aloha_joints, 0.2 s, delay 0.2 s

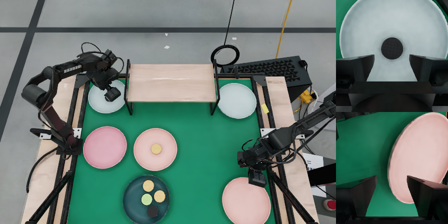R joints 29 52 20 -36 -22 50, -147 -337 46, -50 13 -86, -82 24 51, 48. L joints 59 99 65 -57 1 15, 250 312 60, -2 0 -100, 72 70 -2, 58. Camera -281 8 1018, 41 0 -91, 0 -100 0
[1.038, 1.729, 1.130, -0.989, 0.009, 0.260, 0.72, 0.511, 0.901, 0.354, -0.631, -0.390, 0.873, 0.60]

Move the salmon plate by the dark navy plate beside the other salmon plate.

[1.038, 1.729, 1.130, -0.989, 0.009, 0.260, 0.74, 0.524, 0.925, 0.330, -0.581, -0.387, 0.886, 0.58]
